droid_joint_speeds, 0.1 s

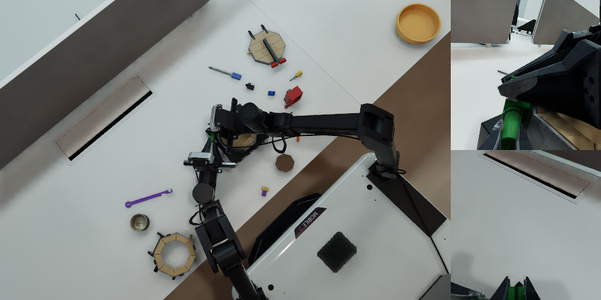R joints 34 115 79 9 -5 -4, 478 32 118, 67 56 -49, 64 -77 1, 14. L joints -19 123 47 78 31 -12, 446 61 96, 66 -75 1, -73 -64 24, 14. Camera 204 200 1200, 17 -13 -98, -69 -73 -2

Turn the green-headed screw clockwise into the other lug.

[0.00, 0.00, 0.00, 0.00, 0.00, 0.00, 1.00, -0.02, 0.01, -0.03, 0.05, -0.04, 1.82, 1.00]
